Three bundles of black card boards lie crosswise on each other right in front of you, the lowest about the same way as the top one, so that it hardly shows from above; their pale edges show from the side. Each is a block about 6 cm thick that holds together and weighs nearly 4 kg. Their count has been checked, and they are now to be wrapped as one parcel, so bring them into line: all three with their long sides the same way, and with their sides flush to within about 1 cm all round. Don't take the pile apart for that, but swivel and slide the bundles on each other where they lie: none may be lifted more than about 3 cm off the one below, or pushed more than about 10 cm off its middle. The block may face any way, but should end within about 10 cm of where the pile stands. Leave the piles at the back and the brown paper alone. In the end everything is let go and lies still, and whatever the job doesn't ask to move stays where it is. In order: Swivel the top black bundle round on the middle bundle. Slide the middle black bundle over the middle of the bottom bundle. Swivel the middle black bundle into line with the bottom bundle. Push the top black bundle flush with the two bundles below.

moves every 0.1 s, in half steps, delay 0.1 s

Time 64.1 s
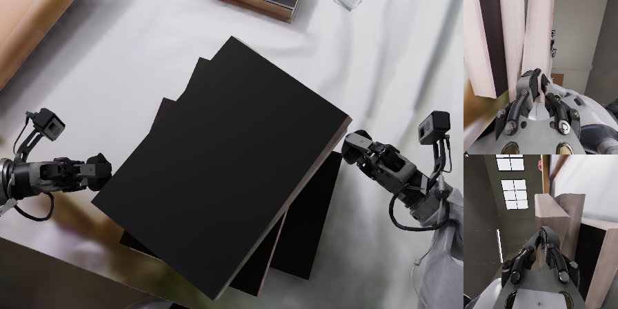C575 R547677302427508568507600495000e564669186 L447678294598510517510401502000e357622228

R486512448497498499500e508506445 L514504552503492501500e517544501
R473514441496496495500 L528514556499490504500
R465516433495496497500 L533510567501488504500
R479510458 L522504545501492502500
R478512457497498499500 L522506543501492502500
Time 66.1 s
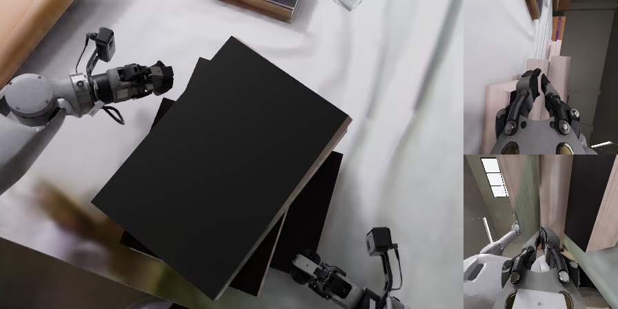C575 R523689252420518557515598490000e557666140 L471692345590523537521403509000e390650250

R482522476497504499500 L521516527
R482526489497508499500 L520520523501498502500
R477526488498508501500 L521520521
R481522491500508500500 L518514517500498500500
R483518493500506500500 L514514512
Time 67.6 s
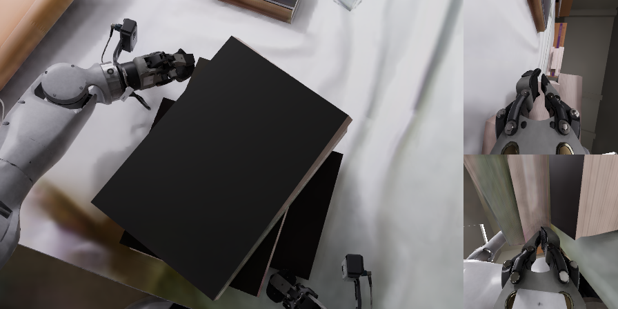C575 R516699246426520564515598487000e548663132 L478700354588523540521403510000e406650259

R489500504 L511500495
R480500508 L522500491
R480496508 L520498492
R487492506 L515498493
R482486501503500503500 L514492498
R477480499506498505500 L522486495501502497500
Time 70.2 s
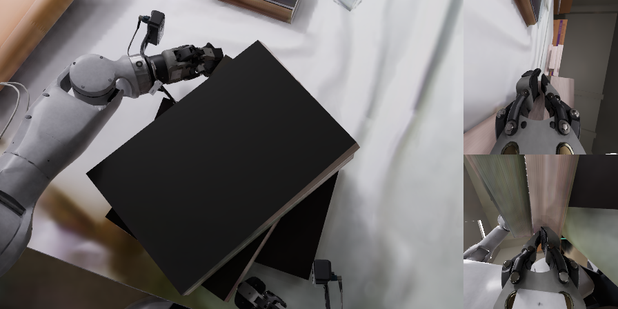C575 R500693243423520561517598488000e543661128 L494694354589524538522403509000e410650261

R476480497502496506500 L541480483503506495500
R476482497 L539482484501506496500
R476480497 L540482481501508496500
R476480497 L540482481501508496500
R478482496 L538484482501508496500
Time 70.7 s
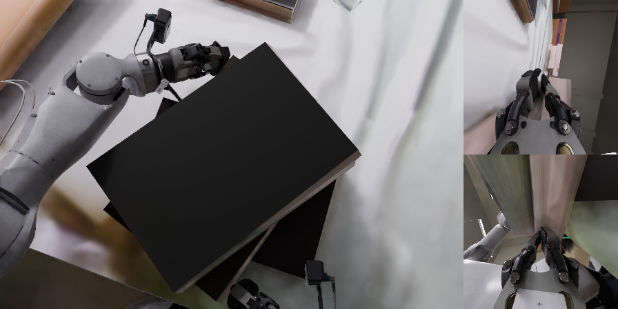C575 R497692242423520560516598488000e543661127 L497692354589523538522403509000e411650261

R479482498503496503500 L538484482501506497500
R490492495500496500500 L520494492500504500500
R500502492499498498500 L504504499498500501500
R502504493 L499506498
R505516490 L496516501
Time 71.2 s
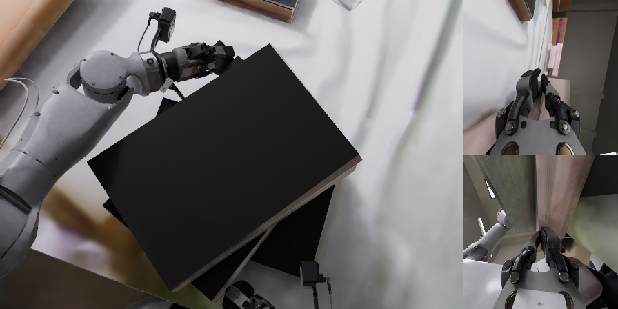C575 R496691241422520559516598488000e542661127 L498692354589524538522403509000e413650262

R509524487 L492524502499500503500
R508526485 L489526505
R505516490 L493514504
R503514495 L497514503499500503500
R501514496 L500512500
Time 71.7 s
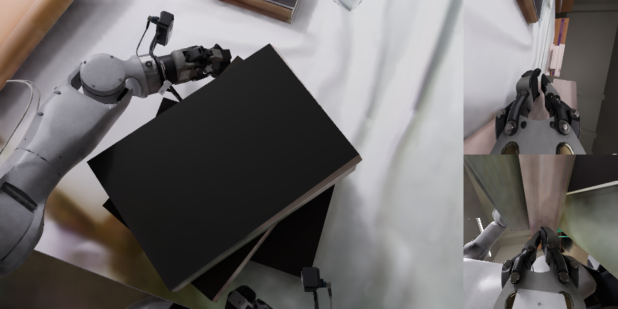C575 R497695239422520559516598488000e543660126 L497697354589526538524403510000e415649262

R499516496 L500512500
R499514498 L499514498499500503500
R497514499 L499516498
R497510499 L500512500
R500504500 L500506500
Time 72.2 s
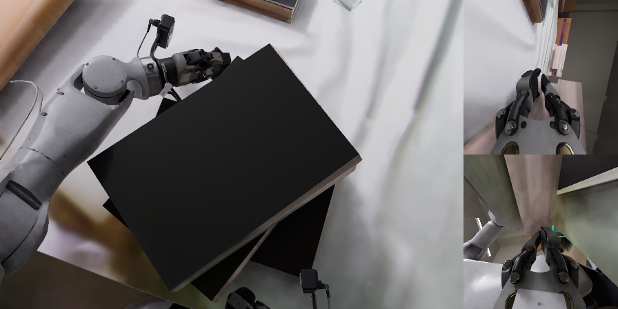C575 R496699238422520559516598488000e543660126 L497700354589527537525404510000e416649263

hold
hold
hold
R494500506 L503500501
R490500514 L507500502
R486500517 L509500501
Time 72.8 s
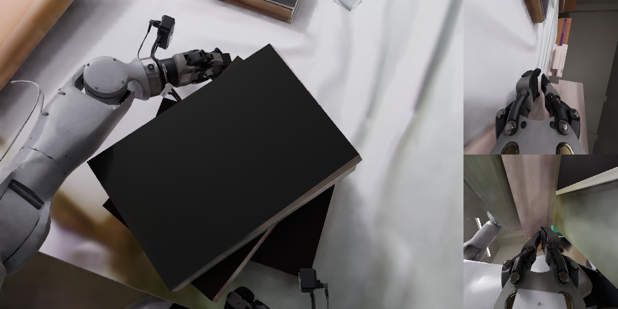C575 R496699239422520559516598488000e542661127 L497700354589527537525404510000e417649263

R486500517 L507500502
R487496512 L507498502
R500500500 L500500500
R500500500 L500500500
R506506494
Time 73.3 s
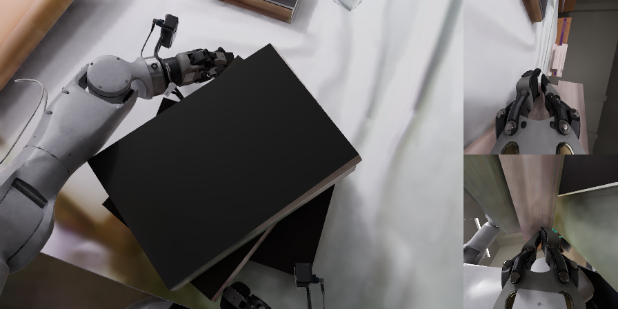C575 R495699241422521559517598488000e542662128 L498700355589527537525404510000e418648264

R506506494
R503506497
R499502498
hold
hold
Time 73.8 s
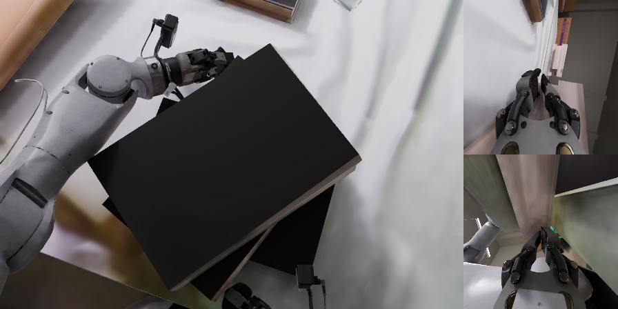C575 R495700240422520559516598488000e542662128 L498700355589527537525404510000e418648264

hold
R500496500 L499500498
R498492501497500499500 L499498496
R497492503 L505494494499504498500
R493496504 L509492495
R493496504 L514488498501502497500
R494494506503500501500 L515486495503504497500
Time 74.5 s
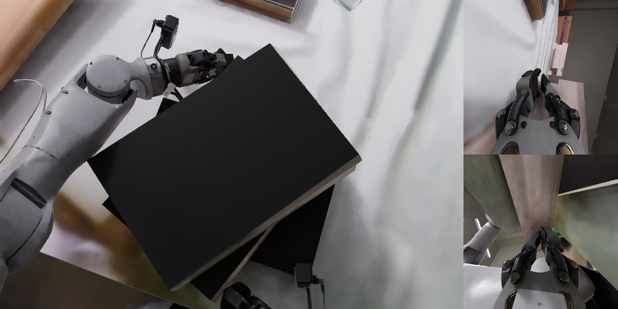C575 R494699240422521559517598487000e542662128 L499699354589527536525404510000e418648264

R491490505 L519486492501506497500
R487484506503500503500 L524486490501506497500
R483482505 L530486489501506497500
R478478505504498505500 L534484487501506497500
R478476503506496505500 L537484484501508497500
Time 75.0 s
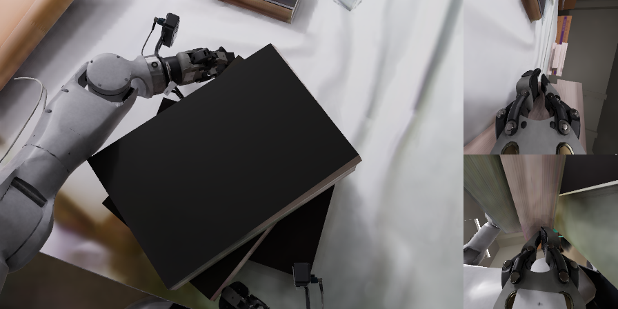C575 R494698241422522559517598487000e541662128 L499699354589527536525404510000e418648264

R477476501506496505500 L539482484501508497500
R477476501503496503500 L540480481501508497500
R475476499 L544480480501510497500
R475476499506498505500 L545480478501510496500
R473474500506498505500 L547480477501510496500
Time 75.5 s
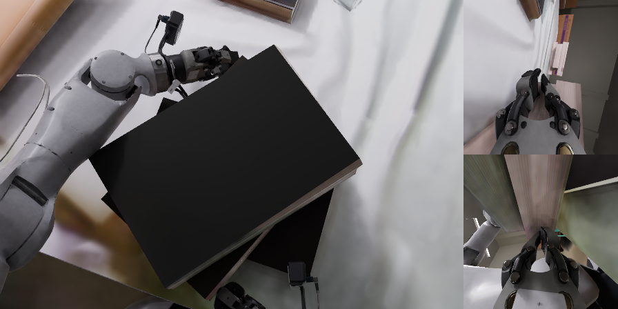C575 R492697240421522558518598487000e541662128 L501698354589529535527404509000e419648264

R473474500504496505500 L549478475501510496500
R500500500500500500500 L500500500500500500500
R500500500 L500500500500500500500
R509504501
R507504502 L505496496
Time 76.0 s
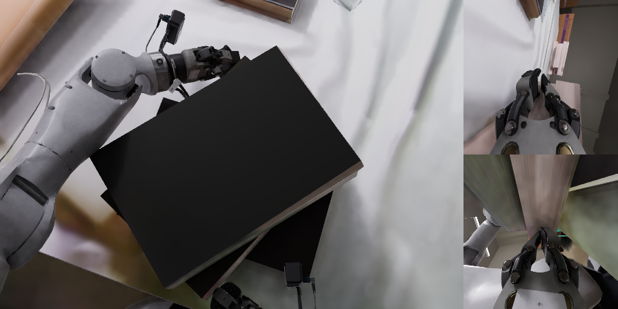C575 R491697240421521558517598488000e541662128 L502697354589529534527404509000e419647265

R504504501 L503498497
hold
hold
hold
Le486480517
Le477456532
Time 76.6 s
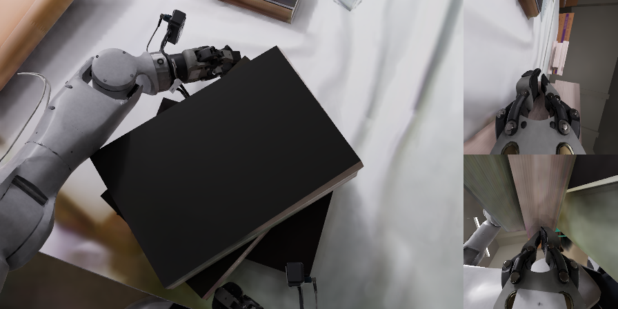C575 R491697240421521558518598488000e541662128 L502697354590527535525404511000e418646266

L501504497502504506500e484442543
L499506498502504506500e495436544
Le505432542
L496502501e504448532
L496502501e503462522
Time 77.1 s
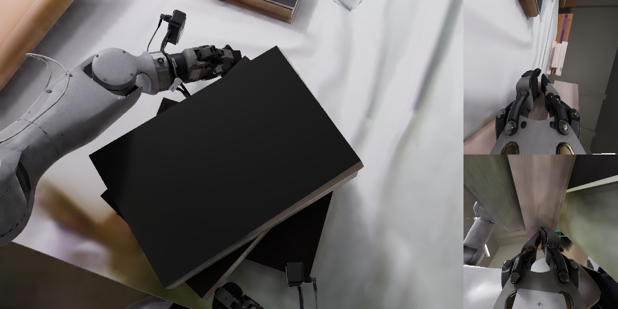C575 R491697240421521558518598488000e541662128 L502697354590528534526404511000e416638272

L496502501
L496502501
L496502501
L496502501
L496502501
L496502501
L496502501
L496500501
L496500501
L496502501
L496500501
L492510500499498504500
L488520502497498509500
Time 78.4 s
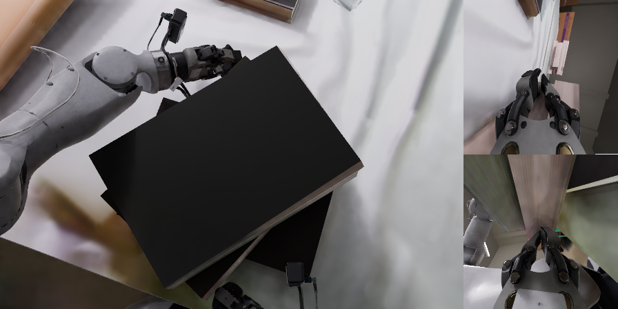C575 R491697240421521558518598488000e541662128 L502697354590529533528404510000e417634274

R498498501 L493514498499500509500
R494496500501500502500 L499502496
R492496502 L506496494502500499500
R491494505 L512494490501502496500
R491494505501500502500 L513492488
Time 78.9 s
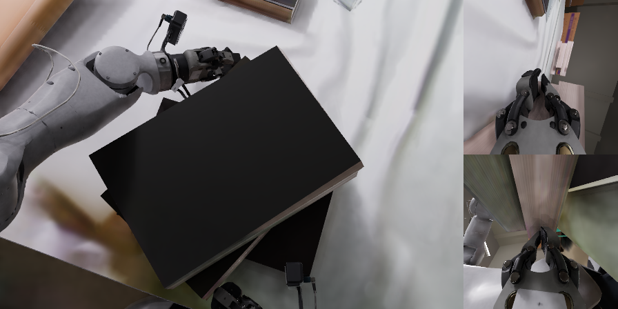C575 R491697241421521558517598488000e541662128 L502699354588534533532406511000e416634274

R492492507 L517490486501506496500
R487486506503498503500 L522488483501506496500
R483482507 L526486483499508498500
R481480508504500505500 L528486483499508498500
R481478508504500505500 L527484485501506497500
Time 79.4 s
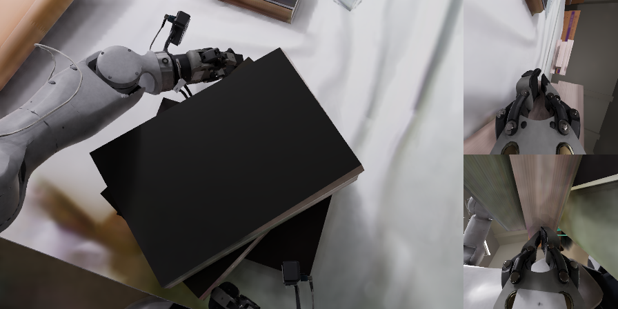C575 R489696240420521557517598488000e540662129 L504699353589534531532406511000e417633274

R483476507504500505500 L524486489501504497500
R483476507 L524486489499504498500
R483476507505498503500 L524484489500504500500
R483478505 L524484489
R483478507 L522484491501506497500
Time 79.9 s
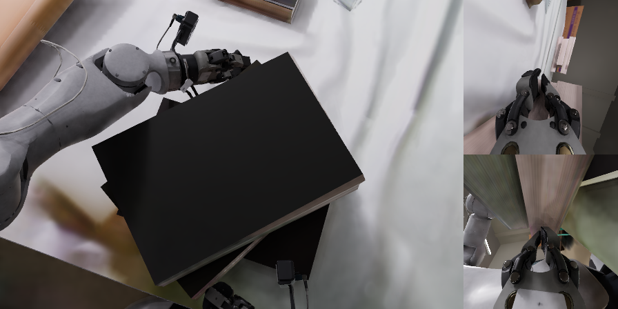C575 R486695240419520555517598489000e540662129 L508697351589536529534407511000e418632275

R485480507 L519484494
R485478507 L519484494499504498500
R485478505503500503500 L519484494
R485480505 L519482494502502499500
R483480505503498503500 L521480494502504499500
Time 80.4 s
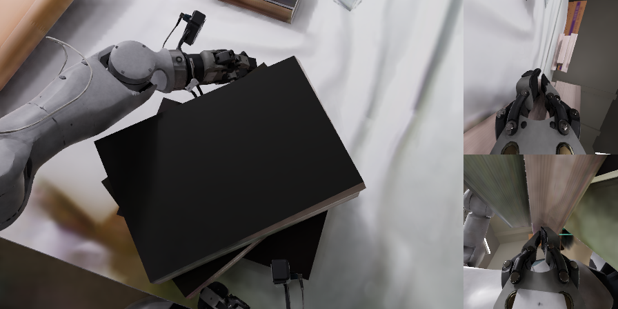C575 R484693240419520555517598489000e539662129 L511697350589537526536407511000e419632275

R485480505 L519480494
R485480505 L517482495
R485480505 L519482494501502497500
R483480505503498503500 L521482494499504498500
R485480505 L520482496
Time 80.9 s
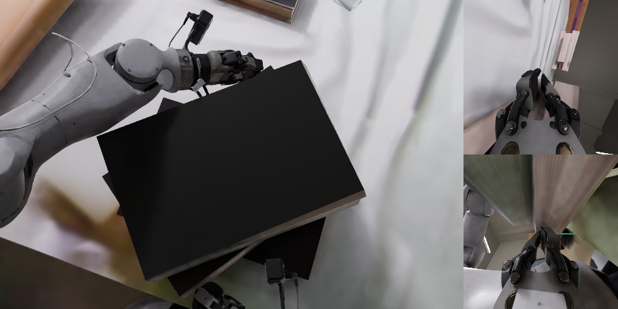C575 R482692240418520554517598489000e539663129 L513696348589539524537408510000e420630276

R485480507 L518480497501502497500
R485482507 L516482497502502499500
R485482505503498503500 L517480495
R485482507 L518482497501502497500
R485482507 L515482495
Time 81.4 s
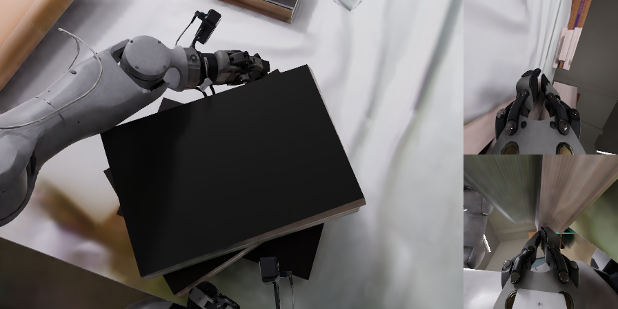C575 R480691240417520553517598489000e539663130 L517694347589540522539408510000e421629276

R493492498501498502500 L495490512500498500500
R499504490499498498500 L477498528501494504500
R529502485 L449496537503492501500
R557502480498502501500 L421494543504492499500
R558500484 L415496549504490499500
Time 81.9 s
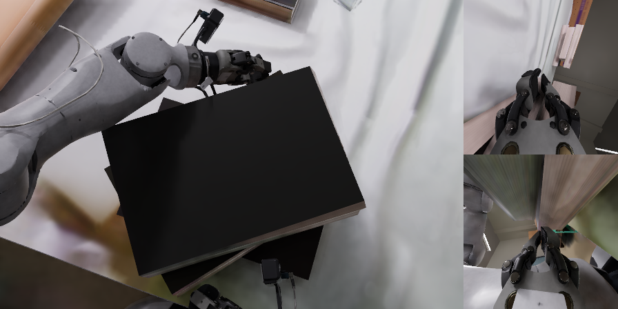C575 R485690239417520553517598490000e541662129 L513694347589541519539409510000e419628276

R557502501499504498500 L414494533504488499500
R564498518499506498500 L410488515505488496500
R571496528499506498500 L400490508505488494500
R543500518 L428496512503490497500
R542500521500504500500e502510514 L431496507501490497500
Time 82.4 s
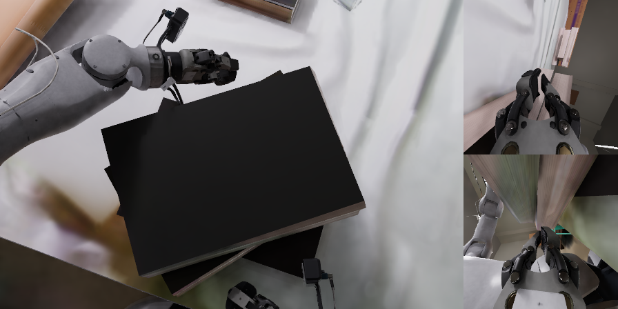C575 R499690242420521556517598488000e545662129 L498693346590538522537407509000e405627275

R554498525501504502500e504512520 L420492498503488495500
R570496537500508500500 L400496495503486497500
R543498524 L428502503501488497500
R542498521 L432500502501488497500
R555500523500502500500 L420498493501486496500
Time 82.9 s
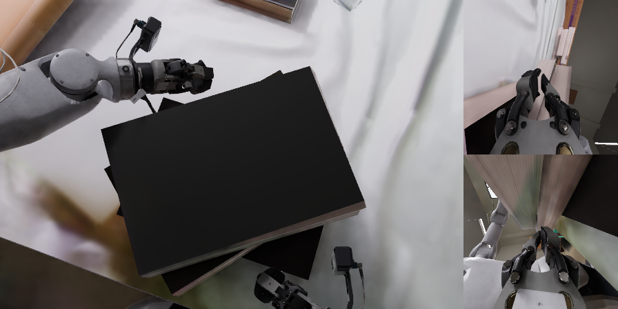C575 R510689247421520558516598487000e548665134 L488691341591534523533406508000e393624271

R572500530 L401500491501484496500
R543500518 L427504500499488498500
R546500519 L427506502499486498500
R556502520500502500500 L417502496501486496500
R573502528 L398508494501484496500
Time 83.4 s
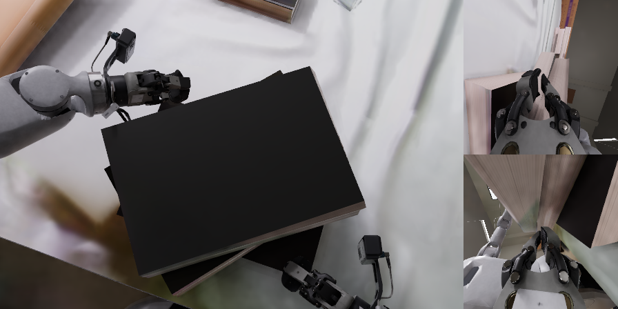C575 R525690253422520560516598488000e554666139 L474690335592530527529405507000e383622266

R543500518 L425508502499486498500
R544500520499502498500 L427508502499484496500
R555502523 L417502494500482494500
R572502530 L397508492499480496500
R544500522e539492517 L425506500497484499500
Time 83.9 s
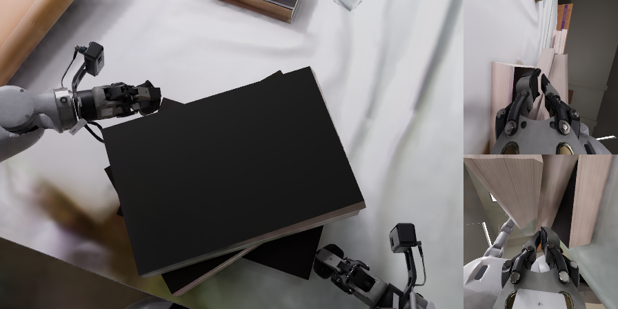C575 R538690258423521560517598487000e561667146 L460691330591527531526404507000e375620260

R541500525500502500500e542490521 L428506497499482498500
R549506531 L417504490500480494500
R563504541499502498500 L399510483499478496500
R537500526 L425510494497482499500
R531500532e533490532 L431506488499482496500
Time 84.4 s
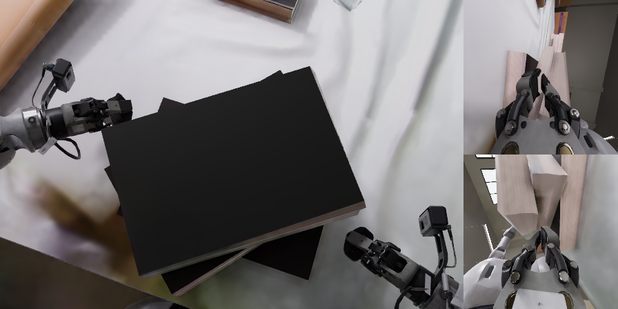C575 R550690266424522562517598487000e569666155 L448692324590524536523403508000e368617254

R537506545497498499500e540488548 L425504475500478494500
R551508557 L410512465499476496500
R530502535 L434510483499480496500
R526504538 L441512478499480496500
R530512549497498499500e528486558 L439510464500476494500
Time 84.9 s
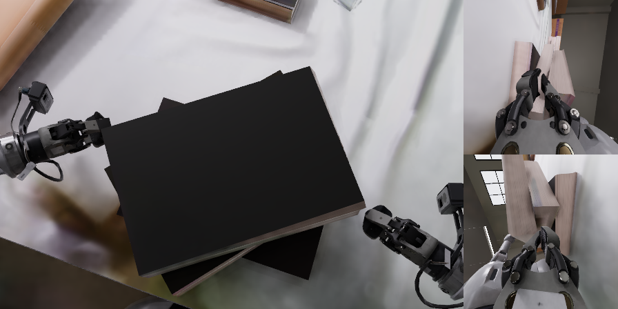C575 R559692275424523561518597486000e576664167 L440692315589518542517402506000e364615249

R538512563497498497500e532480576 L429518447498474494500
R525506540 L443514472497478497500
R514506544 L445516471497478499500
R509514556499496498500 L438514463501474497500
R510514572499496498500e507474592 L430524444499472496500
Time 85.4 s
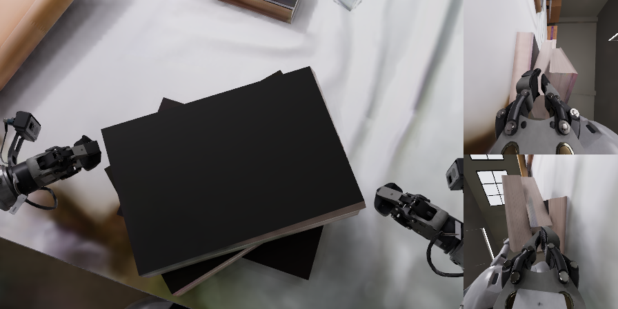C575 R565695288424526559520597484000e579661181 L434695303586514549513401505000e360615242

R491510574499496498500e502472587 L451522444499470496500e472518423
R471510570497496499500 L472524435497470499500e481512439
R461510562497494499500 L488524435496474499500e487506458
R471506542 L490518461493482498500
R472504532 L495512485494484500500
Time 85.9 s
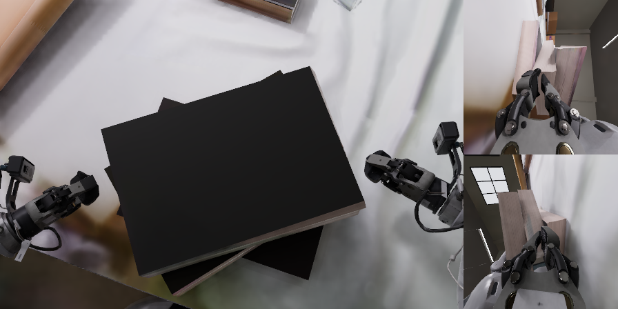C575 R561698303422527557522596484000e578657199 L434698288580511559511401505000e357620231

R470506524 L501510491494486500500
R467506523 L505510488493488498500
R474506518 L498510494496488499500
R478506515 L494510495496488499500
R481504514e500490515 L491510499494488500500
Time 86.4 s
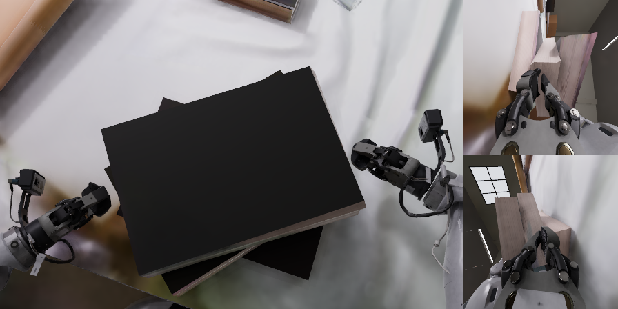C575 R556699308422528557522596484000e575655204 L440699285578511561511401505000e357622228

R485502511e502490514 L487510500494488500500e498502486
R490506507 L487508500494490500500e497504484
R490504507 L487510498493490498500
R484504509 L489510499493490498500
R487504506 L488510502494490500500
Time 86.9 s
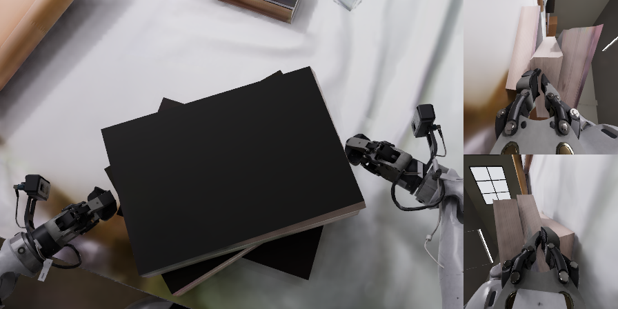C575 R553700310422527557522596484000e575654206 L442699283577512562511401505000e357624225

R492502502 L483508505494490500500
R496502501 L481508506494490500500
R496502501 L479508506493490498500
R496502501 L478508505493492498500
R496502501 L478508505494492500500
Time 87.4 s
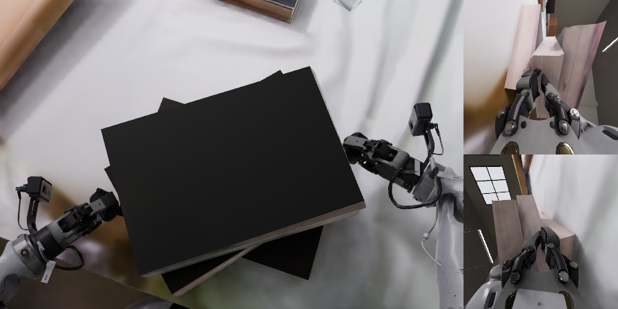C575 R552700310422527556522596484000e574654207 L442700283576512564510401507000e357625225

L487506504498494501500
L492502502
L496502501
L497502503
hold
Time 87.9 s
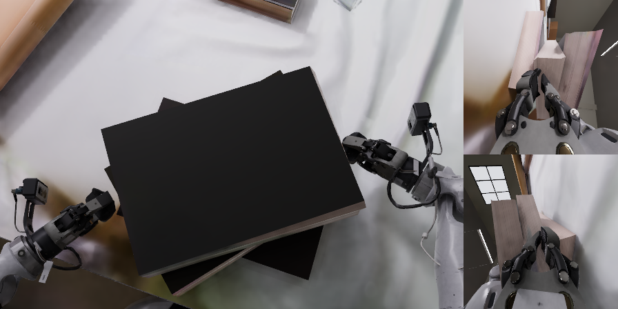C575 R552700311422528556522596484000e574655206 L441700283575513565510401508000e357624225

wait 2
R497498490503498501500 L501500502500502500500
R497498482 L502500506498504501500
R499500475 L503498510498506501500
R501502475501502502500 L503498510500506500500
R499500475 L503500510500506500500
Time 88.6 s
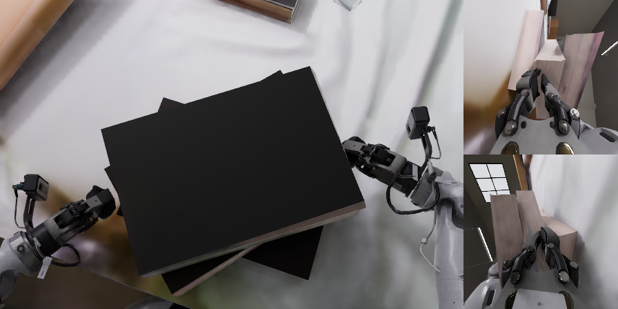C575 R551699307421526556522597486000e575656203 L441700285577513563510401508000e357624226

R499502475 L504502507498506501500
R496500480501500502500 L506500506e499506490
R494500487 L508500506e500510485
R491500490 L508498506
R488498489499496503500 L509498503
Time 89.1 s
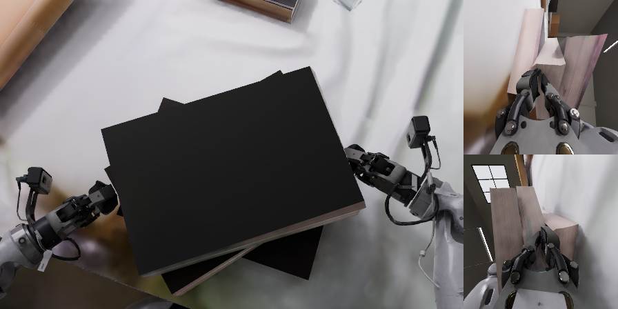C575 R551699304422525557521597486000e576659197 L442700286578514561511401509000e357624225

R486498490499494504500e506496500 L508496506501500497500
R482498489501492504500 L507492508
R483498484501494502500 L504488513503500497500
R483496480 L503484518
R484496476 L503482522503502497500
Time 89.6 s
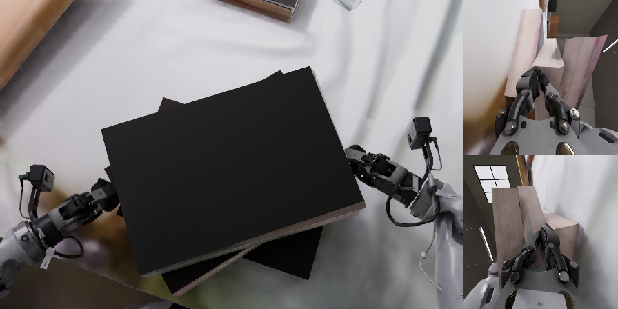C575 R551698303422524558520597486000e577659196 L443700288579513560510401508000e357625225

R483496474501494504500 L503478529e500504492
R483496474501496504500 L503476530505500496500e501506489
R484496476 L504474532505498496500
R484494476499496504500 L505476530505500496500
R484494476499496504500 L504476528505502496500
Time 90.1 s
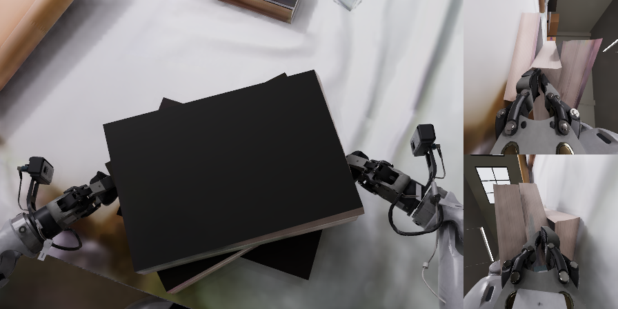C575 R552697300423523559519597487000e578660191 L443699291579513559511401508000e357625225

R483494474501496504500 L504476528505502496500
R483494474501494504500 L505474530
R483494474499494504500 L507474529e502506493
R484494476 L507474529505502496500e501508491
R500500500500500500500 L500500500500500500500
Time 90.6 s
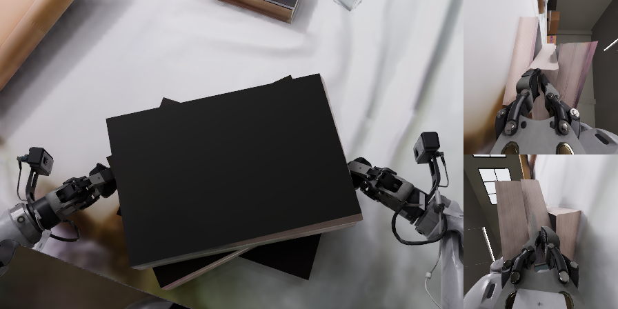C575 R552696297423522560518597487000e579660187 L442697294581513557511401507000e357625225

R500500500 L500500500500500500500
hold
hold
hold
hold
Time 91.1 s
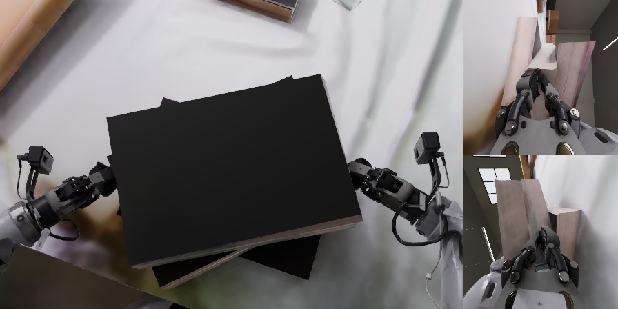C575 R552696297423522560519597487000e579660187 L443697294581513558511401507000e357626223

R503502501 L492502500500486500500
R506504505 L483504499500470500500
R507504508 L486508490497466499500
R507504510500502500500 L488510489497466499500
R505506509 L491508492497466499500
R505508509500502500500 L494508495497464499500
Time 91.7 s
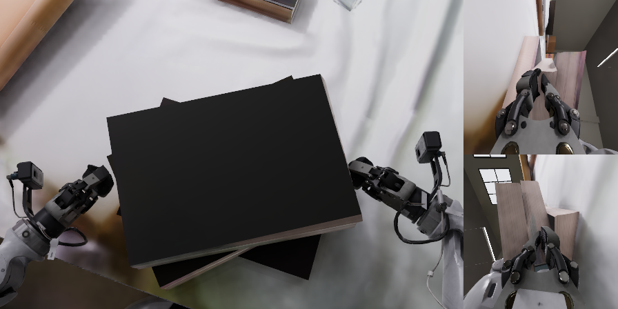C575 R553697298423522560518598487000e579660188 L438698295560513579509401510000e358630217

R502508508 L497506497497464499500e519544446
R497510505500504500500 L499506498499464498500e525548444
R493508504 L498506501499464498500
R490510503 L501506502499464498500
R497506503 L504502501499480498500
